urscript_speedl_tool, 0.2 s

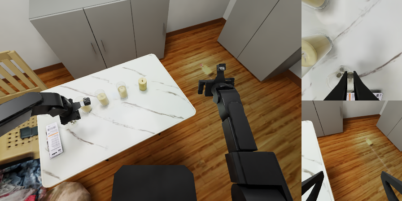R 288 509 396, 7 53 85, 99 -12 0, 99. L -353 603 254, 5 99 10, 46 7 -88, 10. Base. Camera 686, 0 87 50, 100 0 0

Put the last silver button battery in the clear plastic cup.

speedl(in_tool([0.000, 0.000, 0.000, 0.00, 0.00, 0.00]), a=5) # right
rq_move(2) # right
speedl(in_tool([-0.064, -0.039, 0.006, 0.05, 0.01, 0.07]), a=5) # left
rq_move(246) # left
set_base([0.000, 0.000, 0.00])
